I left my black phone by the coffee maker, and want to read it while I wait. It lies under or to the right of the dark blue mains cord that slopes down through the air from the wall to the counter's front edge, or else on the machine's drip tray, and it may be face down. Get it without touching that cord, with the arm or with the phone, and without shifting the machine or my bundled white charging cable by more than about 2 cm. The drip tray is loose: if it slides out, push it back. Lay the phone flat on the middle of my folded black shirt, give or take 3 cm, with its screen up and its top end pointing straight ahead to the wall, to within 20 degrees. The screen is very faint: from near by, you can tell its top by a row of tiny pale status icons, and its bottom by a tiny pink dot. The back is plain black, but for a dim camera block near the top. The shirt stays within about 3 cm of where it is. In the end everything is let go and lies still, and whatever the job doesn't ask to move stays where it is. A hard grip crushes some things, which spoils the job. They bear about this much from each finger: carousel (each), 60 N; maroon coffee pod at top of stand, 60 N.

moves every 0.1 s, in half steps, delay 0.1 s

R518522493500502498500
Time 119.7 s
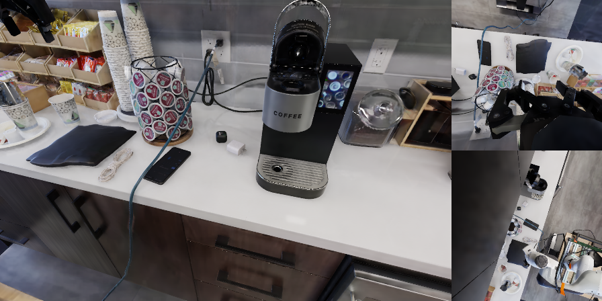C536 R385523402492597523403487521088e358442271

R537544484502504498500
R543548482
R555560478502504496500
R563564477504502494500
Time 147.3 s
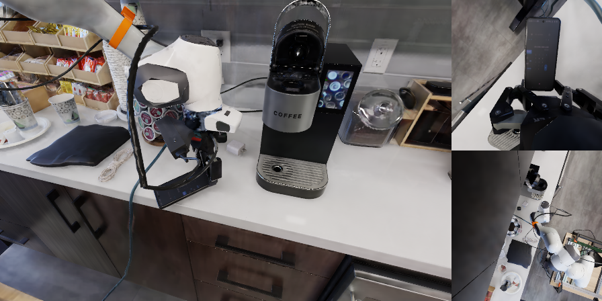C536 R487603368499600500456500590077e391474340

R504500498
R504500498
R504500498
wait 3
R495478478498512506490
R490452458493524512490
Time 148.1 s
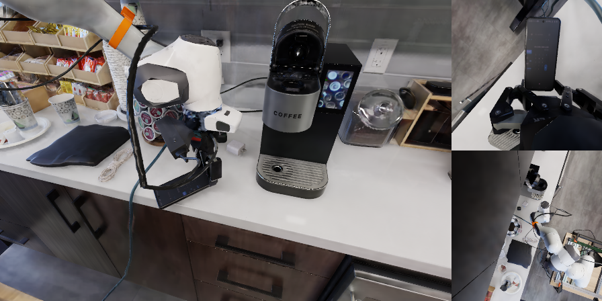C536 R487603367499600499456500590077e390473340

R477428439493538518490
R463412432495544524490
R440414449499550524490
R419424467501552522490
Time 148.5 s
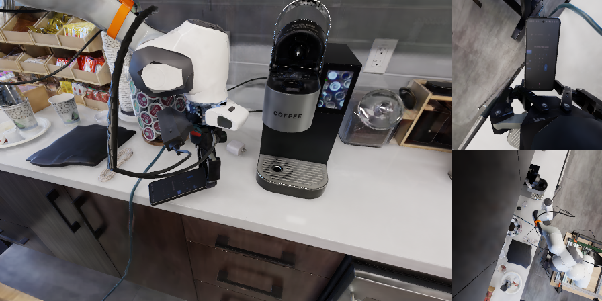C536 R486593356492600495474503597077e388469337

R398446494501552518490
R385464515503550514490
R397478522501540512490
R399486528502538508490
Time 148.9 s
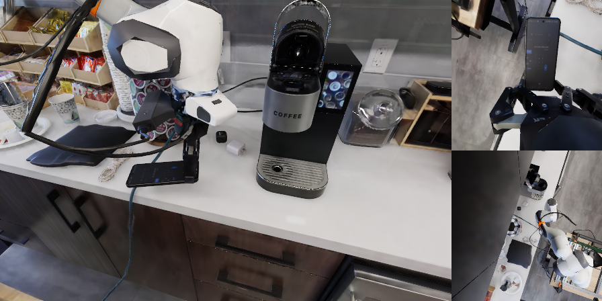C536 R476587355486599498495502600077e384463332

R403490530502538506490
R406492534504538502490
R404492538504538502490
R402492540506540500490
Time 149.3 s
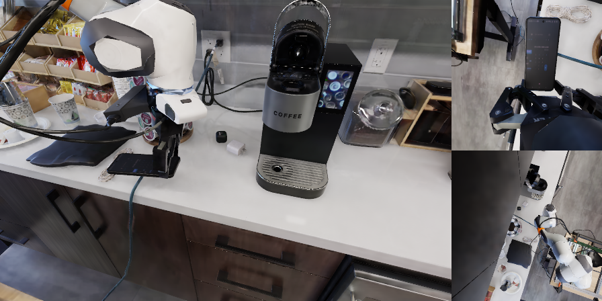C536 R461588360483599500515503599077e376457329

R404490540506540500490
R404490540506540500490
R402488540506540502490
R406488538506540502490
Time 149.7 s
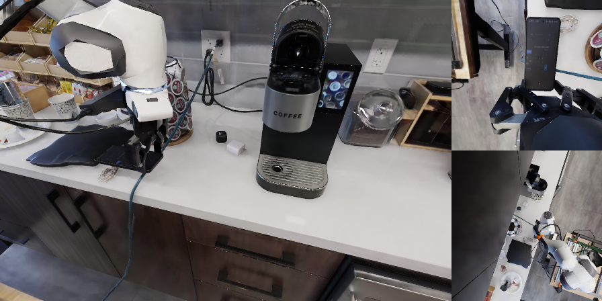C536 R449588365484599502530503595077e371453324

R406488540508540502490
R406488542508540502490
R408488542508540502490
R408488542508542502490
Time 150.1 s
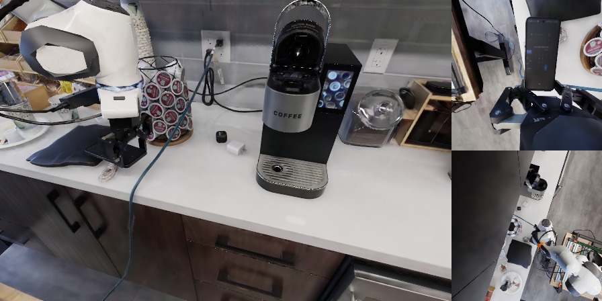C536 R434589371486599505549503587077e367449317

R408490544508542502490
R416490540508540504490
R416490542510542504490
R416490544510544504490
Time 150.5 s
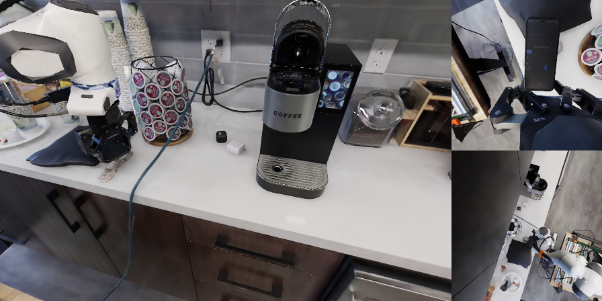C536 R421590376488599507564502577077e366446310

R426490541508540504490
R424492543508542504490
R422492547508546502490
R436492541508540502490
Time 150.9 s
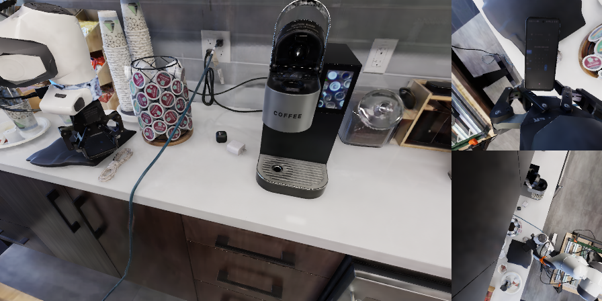C536 R410591380490599510578501562077e367445306

R430494545508542502490
R426496547508546502490
R442494540506538502490
R438498541506542502490
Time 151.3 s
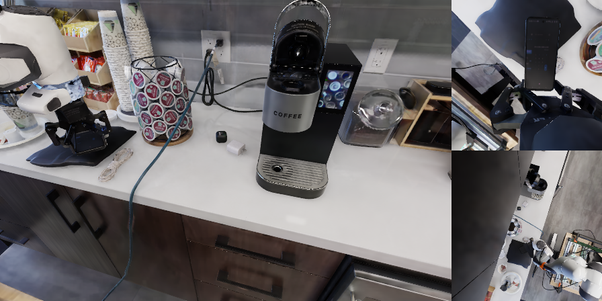C536 R400592385492599513587500549077e365445306

R436500543506548502490
R430504549506554502490
R426508551504556500490
R428514551502558498490
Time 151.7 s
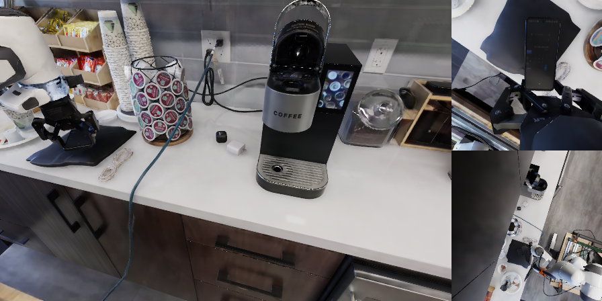C536 R389592390494599516596502529077e362445307

R432516551502560496490
R440520551502556496490
R450518552502552496490
R462516550502544496490
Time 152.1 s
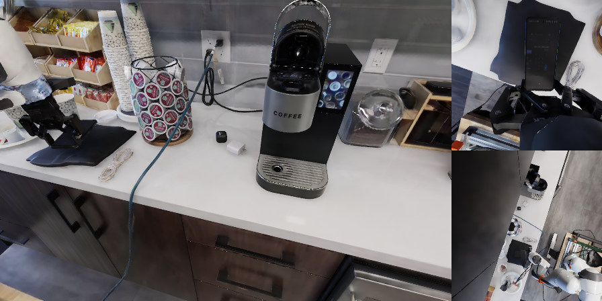C536 R375595394498599516600502501077e353447312

R482510543502532496490
R496516538504522496490e436526537
R505520532504516496490e444528538
R507522528504510496490
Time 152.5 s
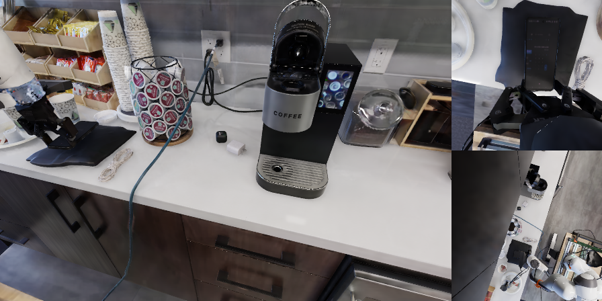C536 R371598396500599516599502488077e346449316

R505522528502506496490
R505520528
R509518528
R513516529
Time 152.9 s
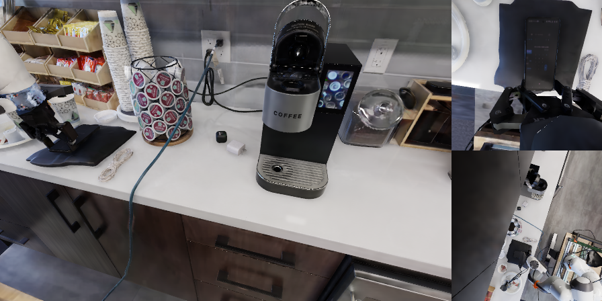C536 R370602396502599515599500487077e342452319

R513516527506502500490
R513510527506502500490
R511506526e487514519
R511502526e487512515
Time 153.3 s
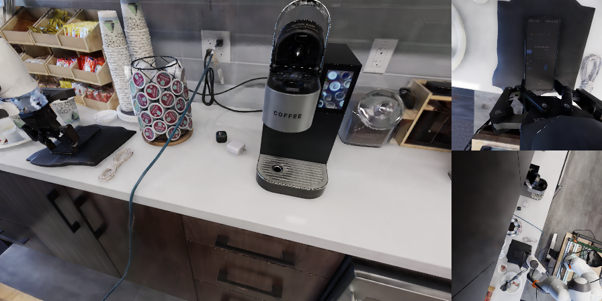C536 R371603397502599516599500487077e341453321

R509502524
R507502524
R507502522
R505502520
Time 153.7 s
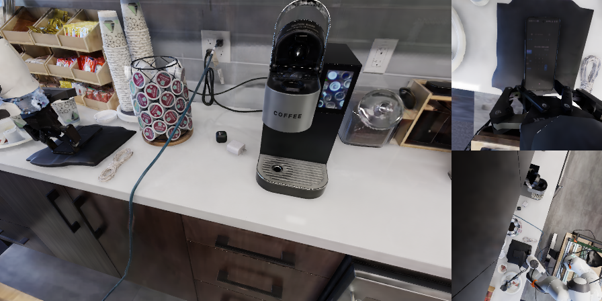C536 R371604398502599517599500486077e340454322

R503502514
R500502506
hold
hold
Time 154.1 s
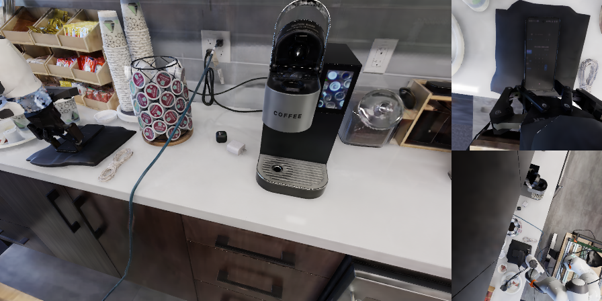C536 R372604400503598518599499486077e339455323

R498498498
R498498498
R498498498
R498498498
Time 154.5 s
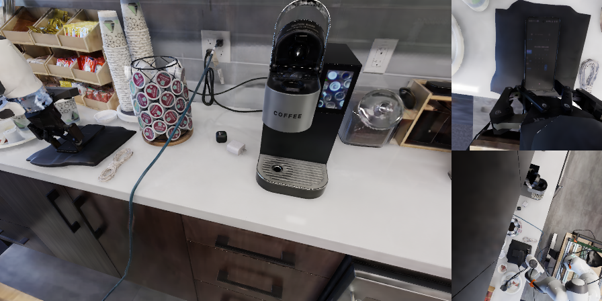C536 R372604400503598518599500486077e339455323

R498498498
R498496498
R496496498
R496498498
R498498498
R498498498
R498498498
R498498498
R498498498
R498498498
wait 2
R500500496
R500500496
R500500496
hold
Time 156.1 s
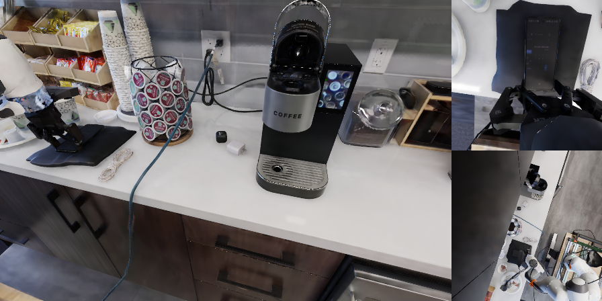C536 R372604400502598518599501486077e339454323

hold
hold
hold
R500500500500500498514
R500500500500500498511
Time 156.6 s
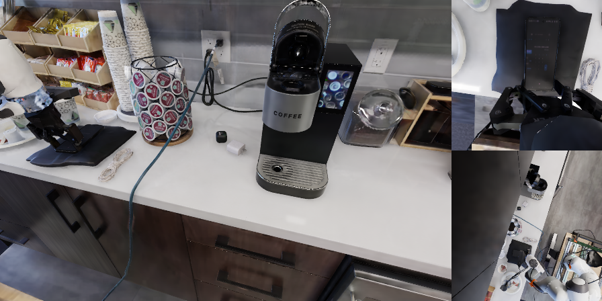C536 R372604400502598517599501486077e340454323

R500500500500500498511
R500500500500500498505
hold
R504502498
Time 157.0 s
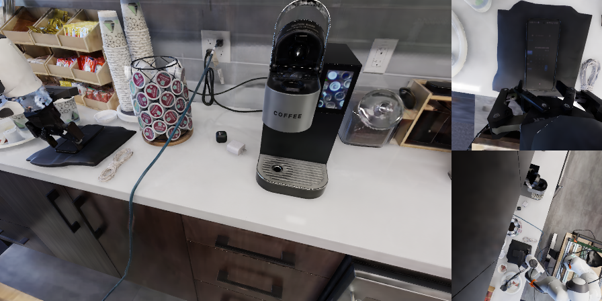C536 R371603400501598518599501486088e340454323

R504502498
R506502498
R504502498
R504502500
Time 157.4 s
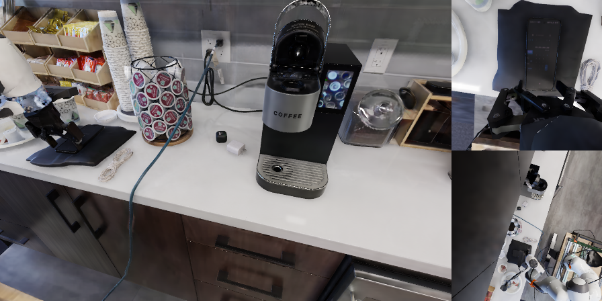C536 R371603400502598518599501486088e340454322

R502502500
R502478500
R502454500
R500426504492492502500
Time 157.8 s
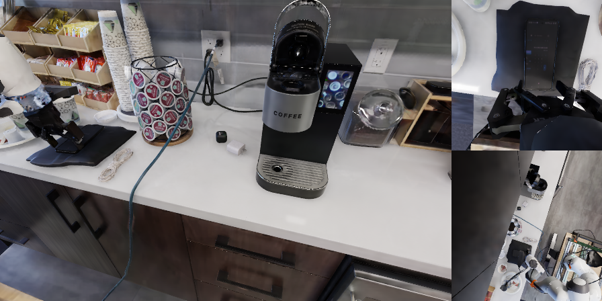C536 R373601400505598517599498486088e340453320

R490404506486484507500
R486396507477476513500
R487392511473472515500e520474447
R489408516475476513500e497490470
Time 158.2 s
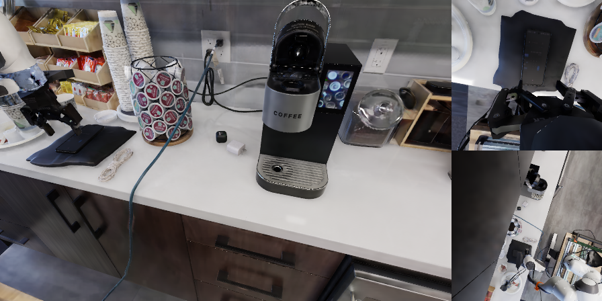C536 R374590401505599510600495495088e342449313

R493422522480478507500
R493450520488482503500
R495470514492488500500
R500482508494490500500e472508505
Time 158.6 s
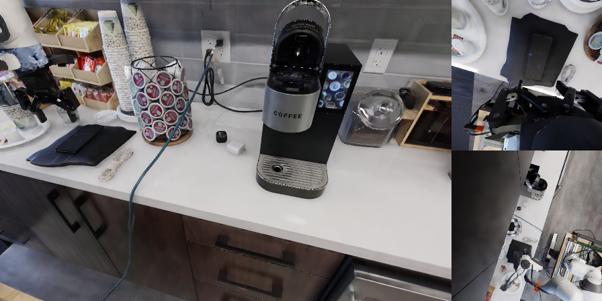C536 R373581402499600502600501503088e343447309

R502486508496492498500e472508505
R502484510498494500500
R497484512
R495486512
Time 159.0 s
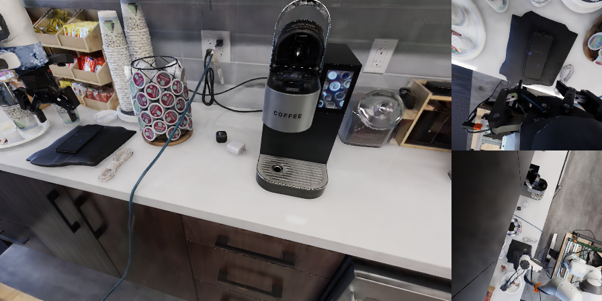C536 R374580402500600501600500506088e341448310

R496490510
R498496506
hold
hold
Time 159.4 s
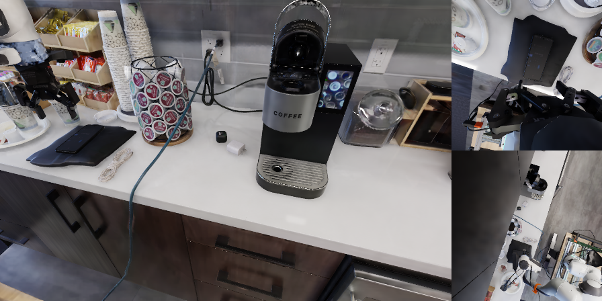C536 R373578404500600501600500507088e340448310

hold
hold
hold
hold
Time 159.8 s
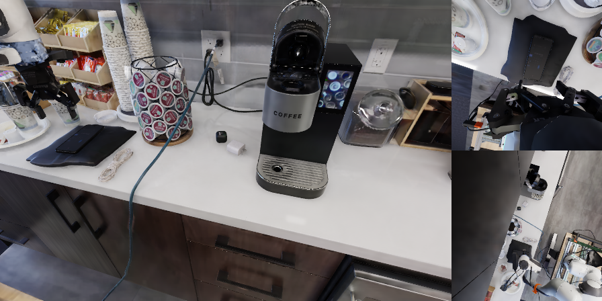C536 R373578403500600501600500507088e340448310

hold
hold
hold
hold
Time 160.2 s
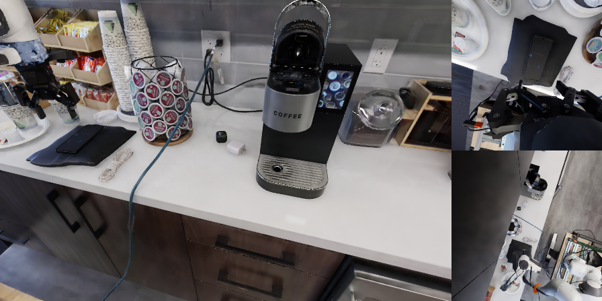C536 R373578403500600501600500507088e340448310

hold
hold
hold
hold
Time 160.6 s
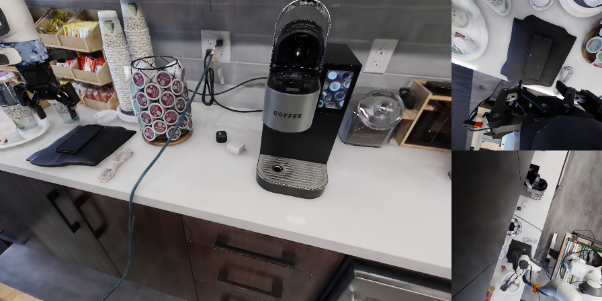C536 R373578403500600501600500506088e340448310

done
